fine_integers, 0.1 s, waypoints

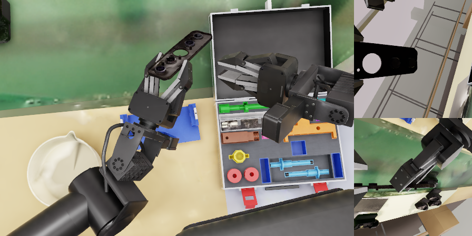R 353 -85 308, 55 69 -47, 69 -6 72, 23. L 388 12 298, 82 -57 9, 56 75 -35, 50. Camera 190 50 904, 15 -3 -99, -22 -98 0
35256,-8496,30840,16072,21266,16006,2334,38772,1207,29803,1967,15188,-7779,4984

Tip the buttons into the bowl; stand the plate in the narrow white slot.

35547,-8107,30808,15718,21182,16433,2152,38808,1151,29783,1936,15186,-7770,696
